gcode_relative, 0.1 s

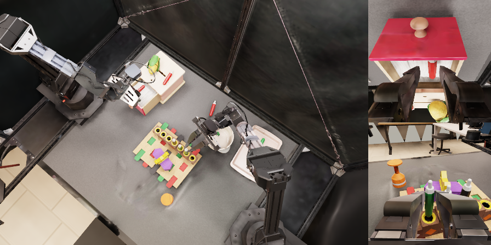R 96 -61 110, -93 27 -25, 28 96 1, 13. L 155 259 100, 50 -7 -86, 12 99 -1, 29. Camera -63 -174 1107, 22 18 -96, 61 -79 -1

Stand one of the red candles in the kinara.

T1 G91 G1 X0.0 Y0.0 Z0.0 A0.0 B0.0 C0.0 S0.0
T2 G91 G1 X0.7 Y-0.6 Z-1.2 A0.0 B0.0 C0.0 S30.1
